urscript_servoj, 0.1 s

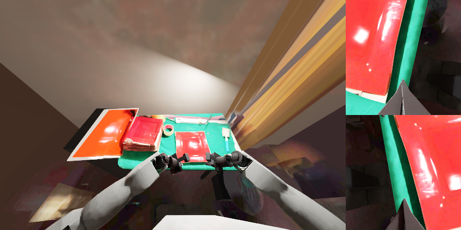R joints 11 -50 21 119 2 -33 53, 364 -163 52, 12 57 -81, 98 -22 0, 0. L joints 5 40 -45 -119 -2 49 41, 360 8 50, 13 -56 -82, -97 -23 0, 0. Torso joints -30. Base. Camera 159 59 742, 69 0 -72, 0 -100 -1
servoj([0.1923, -0.8717, 0.3749, 2.0690, 0.0304, -0.5732, 0.9232]) # right
rq_move(255) # right
servoj([0.0929, 0.6933, -0.7831, -2.0694, -0.0401, 0.8637, 0.7182]) # left
rq_move(255) # left
set_torso([-0.030])
set_base([0.000, 0.000, 0.0000])

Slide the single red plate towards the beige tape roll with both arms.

servoj([0.1761, -0.8754, 0.3912, 2.0669, 0.0376, -0.5717, 0.9364]) # right
servoj([0.1046, 0.6900, -0.7937, -2.0620, -0.0451, 0.8604, 0.7254]) # left
